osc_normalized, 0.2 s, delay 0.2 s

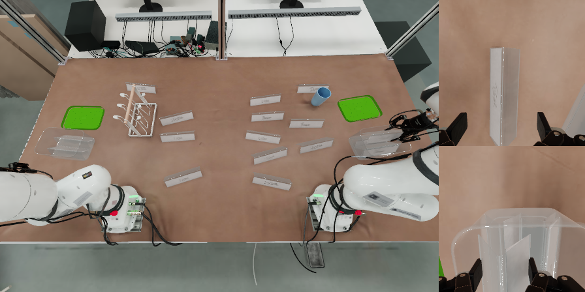R 321 -899 84, -3 20 -98, -99 -14 0, 61. L 79 928 110, 0 0 -100, 97 25 0, 89. Camera -53 22 936, 35 1 -94, -1 -100 -1

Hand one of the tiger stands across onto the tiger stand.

[-0.002, 0.007, 0.001, 0.009, 0.000, -0.001, 0.52, 0.002, -0.003, -0.002, 0.000, 0.000, 0.000, -0.99]
